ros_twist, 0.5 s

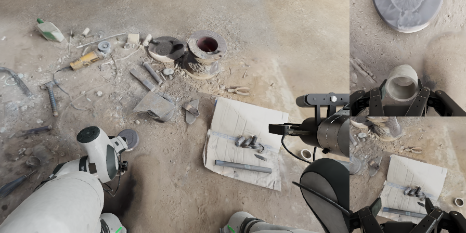R 345 -360 390, 46 -1 -89, -1 -100 0, 89. L 255 280 67, -18 3 -98, -9 -100 -2, 63. Camera 150 3 893, 42 -1 -91, -1 -100 0

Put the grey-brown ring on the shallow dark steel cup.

right_twist: {linear: {x: 0.000, y: 0.000, z: 0.000}, angular: {x: 0.00, y: 0.00, z: 0.00}}
right_gripper: {position: 0.089}
left_twist: {linear: {x: 0.187, y: -0.025, z: 0.072}, angular: {x: -0.01, y: -0.01, z: -0.03}}
left_gripper: {position: 0.023}
